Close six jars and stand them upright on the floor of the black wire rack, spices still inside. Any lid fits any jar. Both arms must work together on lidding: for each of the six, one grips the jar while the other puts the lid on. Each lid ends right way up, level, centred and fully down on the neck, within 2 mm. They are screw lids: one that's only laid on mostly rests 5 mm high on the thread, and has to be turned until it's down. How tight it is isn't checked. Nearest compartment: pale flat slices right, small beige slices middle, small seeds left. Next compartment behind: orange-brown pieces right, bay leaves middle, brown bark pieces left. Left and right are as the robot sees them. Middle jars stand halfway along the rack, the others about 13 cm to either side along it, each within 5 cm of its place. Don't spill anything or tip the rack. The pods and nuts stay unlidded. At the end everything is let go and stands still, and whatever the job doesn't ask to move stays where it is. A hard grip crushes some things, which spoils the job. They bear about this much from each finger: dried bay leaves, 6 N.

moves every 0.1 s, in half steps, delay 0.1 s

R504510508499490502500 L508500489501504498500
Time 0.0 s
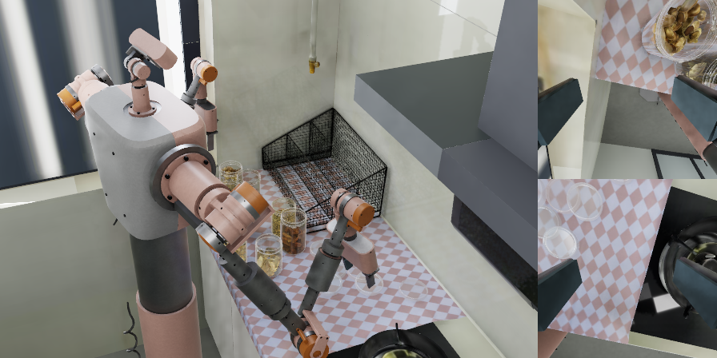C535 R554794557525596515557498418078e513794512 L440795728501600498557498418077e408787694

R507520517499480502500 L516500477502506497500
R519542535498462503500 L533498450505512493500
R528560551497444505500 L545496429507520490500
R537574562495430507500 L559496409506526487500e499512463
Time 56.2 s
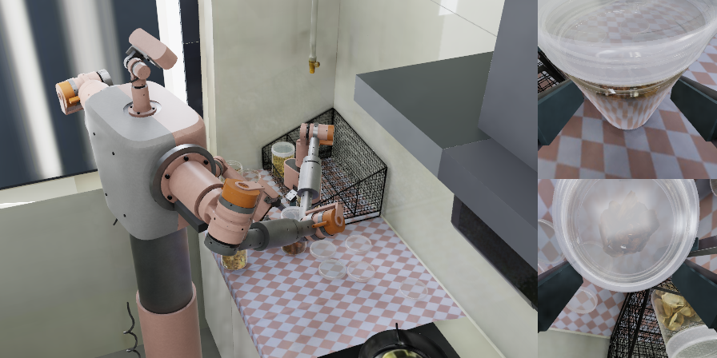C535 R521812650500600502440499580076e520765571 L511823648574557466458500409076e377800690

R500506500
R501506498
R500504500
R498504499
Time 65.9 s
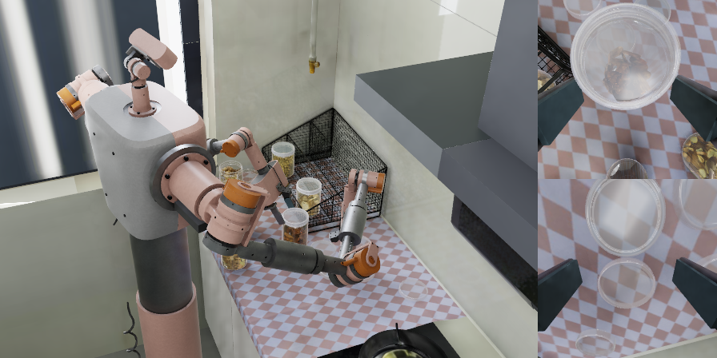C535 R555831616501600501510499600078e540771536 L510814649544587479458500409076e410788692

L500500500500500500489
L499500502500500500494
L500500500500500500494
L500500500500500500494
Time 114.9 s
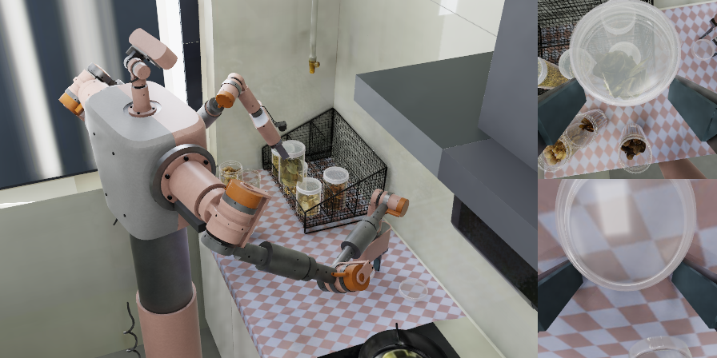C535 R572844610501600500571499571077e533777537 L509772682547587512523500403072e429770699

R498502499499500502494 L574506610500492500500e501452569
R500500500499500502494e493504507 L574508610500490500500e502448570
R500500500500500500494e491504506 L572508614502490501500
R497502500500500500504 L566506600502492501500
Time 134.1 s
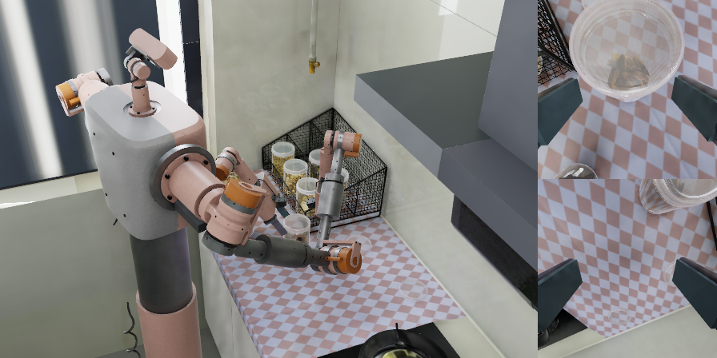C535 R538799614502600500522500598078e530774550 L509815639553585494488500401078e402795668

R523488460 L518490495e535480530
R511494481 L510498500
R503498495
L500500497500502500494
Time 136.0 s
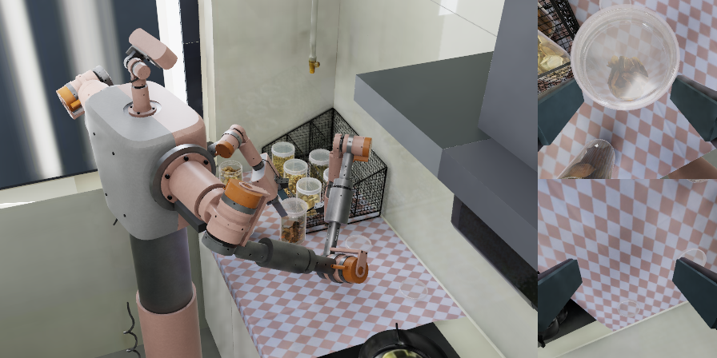C535 R542797606502600500522500598078e533774544 L507801649548588496492499400076e414788678

L470418601501490498500
L470418601500488497500
L470418601500490497500e515460586
L470420601498490499500e516452596
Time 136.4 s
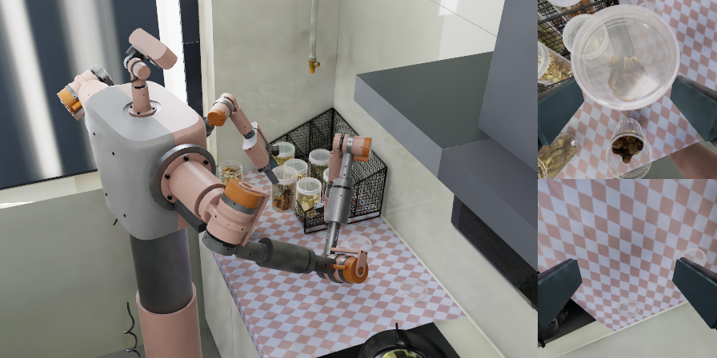C535 R542797606502600500522500598078e533774544 L501785670548588499499500400076e417783691

L478432612503488500500
L487444613501486498500
L502466619501486498500
L515484625501486498500e480470574
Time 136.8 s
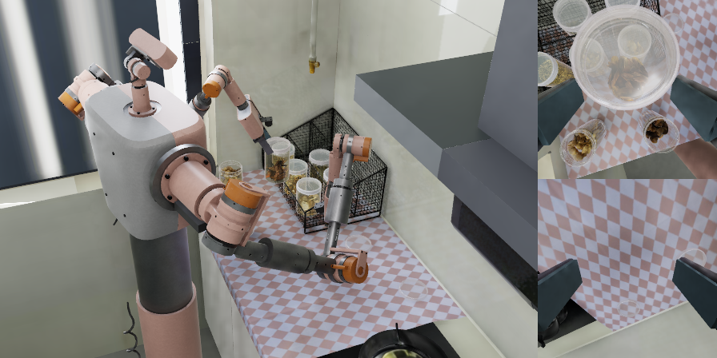C535 R542797606502600500522500598078e533774544 L497772692548588504508500400076e419775706

L532496625500484500500e481468569
L545500624500484500500
L558504616500486500500
L566506612500486500500
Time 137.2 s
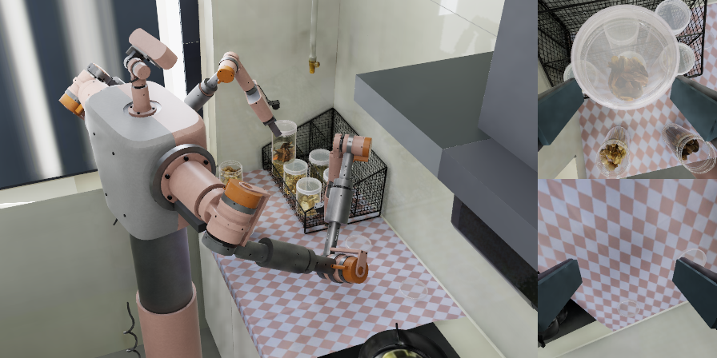C535 R542797606502600500522500598078e533774544 L505772717548587509518500402076e417768718

L570506610500484500500
L572506609500486500500
L564506596499488502500
L557504586499488502500
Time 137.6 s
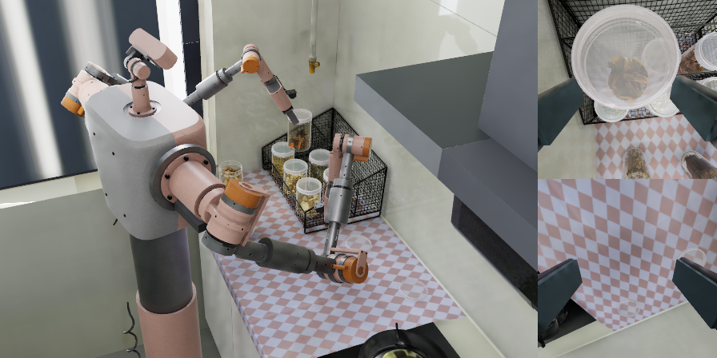C535 R542797606502600500522500598078e533774544 L519773740547587514527500404076e420759723

L540502558500492500500
L525500534
L511500515
L502500504
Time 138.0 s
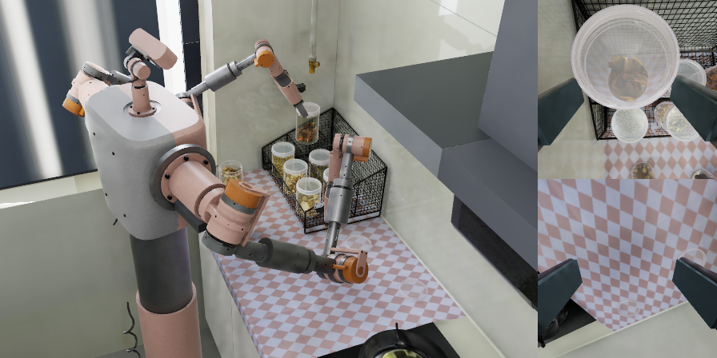C535 R542797606502600500522500598078e533774544 L526774751546588516532501405075e424752725

hold
hold
L500510500
L500520500
L500544500
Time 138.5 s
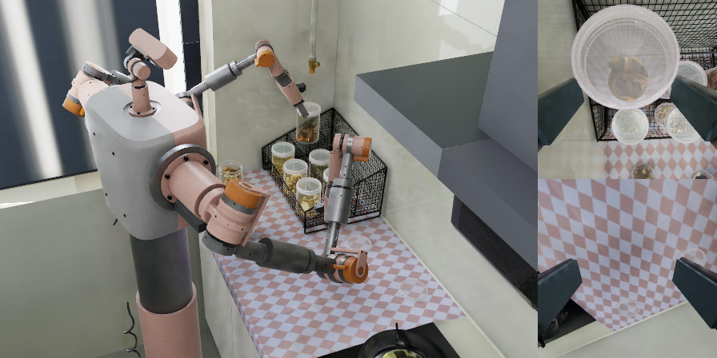C535 R542797606502600500522500598078e533774544 L527775751546587516532500405075e424753725

L501564498
L500580500
L499586502
L497586500
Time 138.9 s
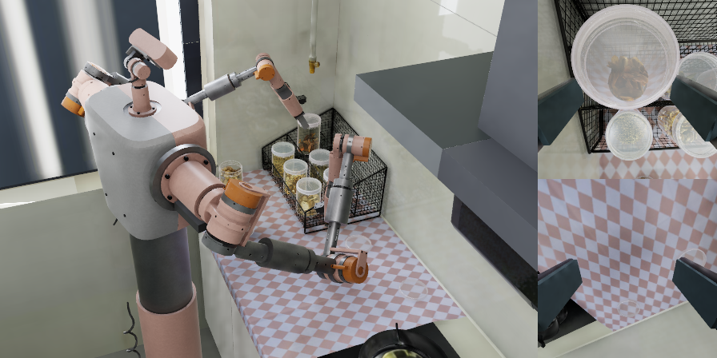C535 R542797606502600500522500598078e533774544 L527788751547587515532500405075e421759723

L498584499
L498564499
L498546499
L498528499
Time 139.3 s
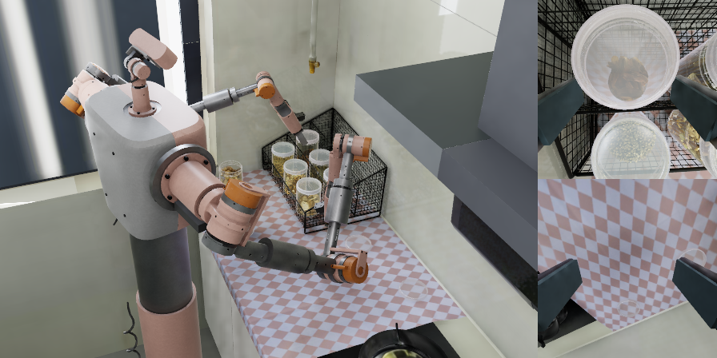C535 R542797606502600500522500598078e533774544 L527804751546588515532500405075e417765721

L498516499
L500506500
hold
hold
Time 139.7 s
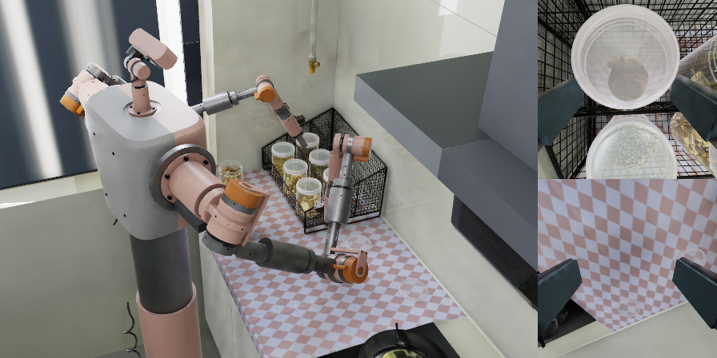C535 R542797606502600500522500598078e533774544 L527806751546587515532500405075e417766720

hold
L500500500500498500514
hold
hold
hold
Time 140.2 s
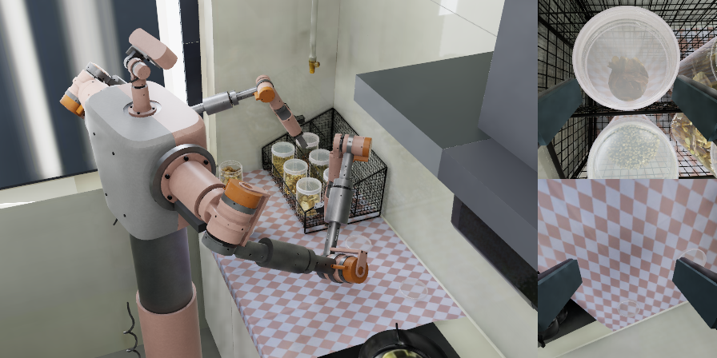C535 R542797606502600500522500598078e533774544 L527806752546587516532500405078e417766720

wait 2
L488478496
L473458493
L458446487
L447442485
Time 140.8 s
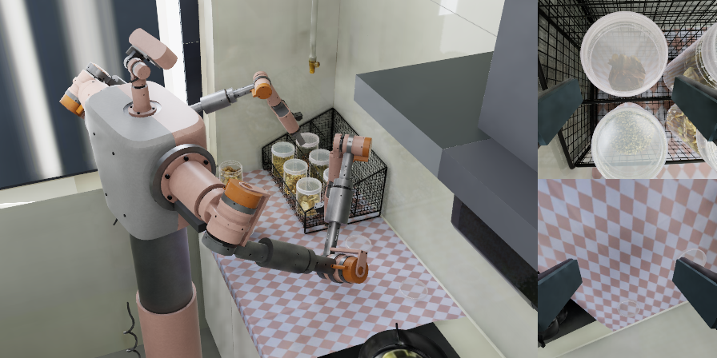C535 R542797606502600500522500598078e533774544 L523800750546587516532500405078e415767721

L424434476
L404428469
L409434470
L419440473
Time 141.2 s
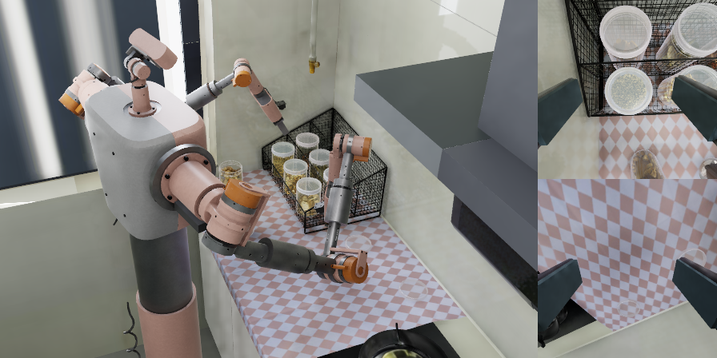C535 R542797606502600500522500598078e533774544 L507787745546587516532500405078e408770724

L445458481e486514495
L468474490e494510491
L485490494
L497498498
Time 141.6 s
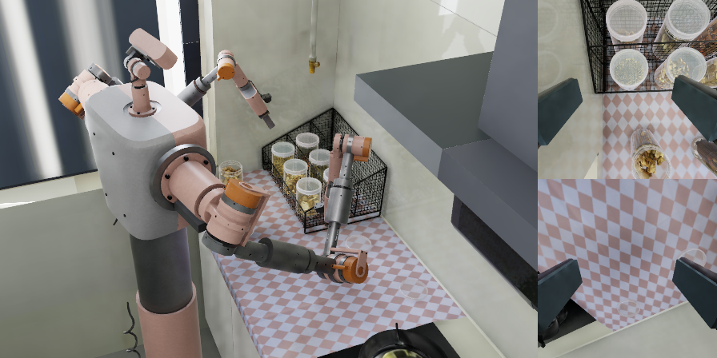C535 R542797606502600500522500598078e533774544 L496779741546587516532500405078e405772724

hold
hold
hold
hold
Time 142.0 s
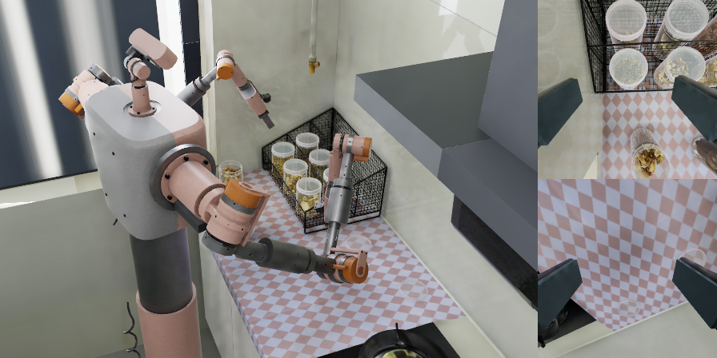C535 R542797606502600500522500598078e533774544 L496779741546587516532500405078e405772724

hold
hold
hold
hold
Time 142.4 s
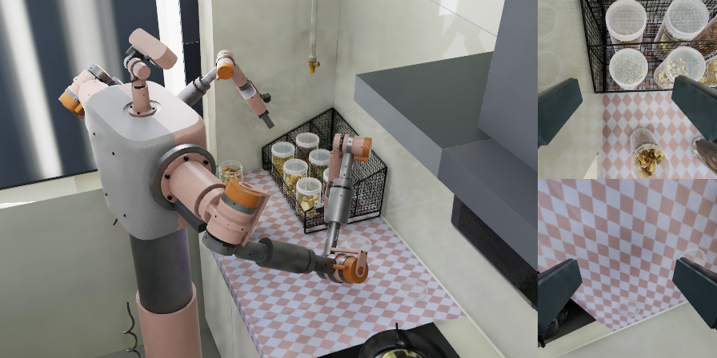C535 R542797606502600500522500598078e533774544 L496779741546587516532500405078e405772724

hold
hold
hold
hold
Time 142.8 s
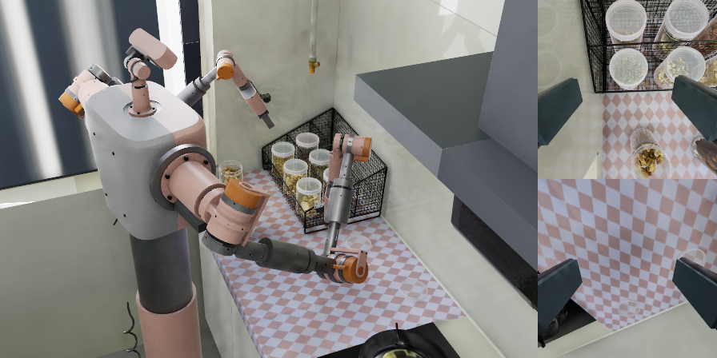C535 R542797606502600500522500598078e533774544 L496779741546587516532500405078e405772724

done
